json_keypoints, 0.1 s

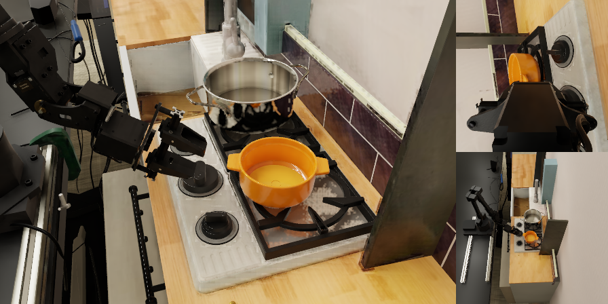R 265 -95 69, 84 -33 -44, -42 14 -90, 32. Camera 226 -456 356, 18 77 -62, 97 -26 -4
{"arm": {"points": [164.7, -56.0, 121.7, 275.9, -99.0, 92.5, 254.1, -91.7, 45.5]}}

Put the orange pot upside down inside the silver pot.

{"arm": {"points": [171.6, -57.4, 122.0, 283.4, -99.5, 94.0, 262.6, -92.5, 47.4]}}
